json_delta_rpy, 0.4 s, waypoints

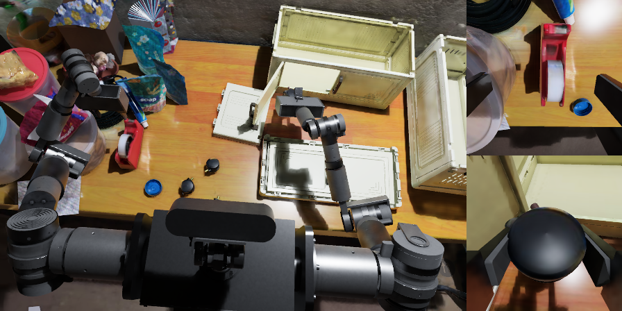R 638 -206 120, 77 10 -63, 7 -99 -7, 43. L 457 408 208, -1 -1 -100, -1 -100 1, 80. Camera -45 -16 1236, 35 1 -93, 7 -100 2

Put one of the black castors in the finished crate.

{"right": {"position": {"x": 140.2, "y": -64.4, "z": -44.4}, "rotation": {"roll": -3.7, "pitch": -5.8, "yaw": -13.0}, "grip": 0.47}, "left": {"position": {"x": 0.0, "y": 0.0, "z": 0.1}}}
